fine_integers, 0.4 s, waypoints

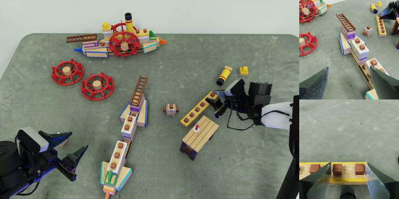R 483 -244 32, 62 61 -49, 70 -71 0, 45. L 232 186 175, 72 -54 -44, -59 -80 1, 58. Camera -7 -8 715, 57 0 -82, 1 -100 0
48326,-24390,3248,-22453,-9161,-13048,4512,23179,18594,17473,22966,-7499,14217,5850

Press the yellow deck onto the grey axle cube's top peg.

48421,-24305,3544,-22306,-9181,-13080,5725,23161,18609,17450,22965,-7500,14214,5950
